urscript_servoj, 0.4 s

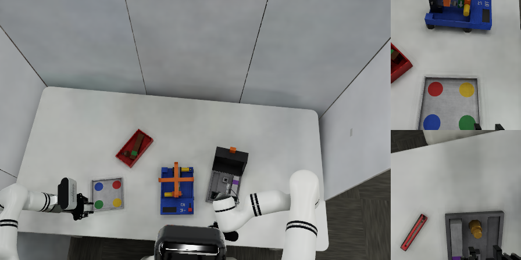R joints 68 91 -157 -111 -131 -84 115, 292 -114 100, 31 -5 -95, 16 99 0, 30. L joints 1 -77 90 72 94 83 -81, 223 368 80, 8 -42 -90, -99 -16 -1, 25. Camera 53 -22 1323, 37 2 -93, 6 -100 0
servoj([1.1955, 1.5958, -2.7475, -1.9420, -2.2942, -1.4605, 2.0106]) # right
rq_move(130) # right
servoj([0.0183, -1.3508, 1.5664, 1.2640, 1.6491, 1.4449, -1.4102]) # left
rq_move(152) # left

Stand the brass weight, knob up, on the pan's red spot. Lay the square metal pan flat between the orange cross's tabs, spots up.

servoj([1.1953, 1.5954, -2.7454, -1.9422, -2.2942, -1.4599, 2.0097]) # right
servoj([0.0108, -1.3589, 1.5755, 1.2211, 1.6648, 1.4301, -1.3807]) # left
rq_move(181) # left
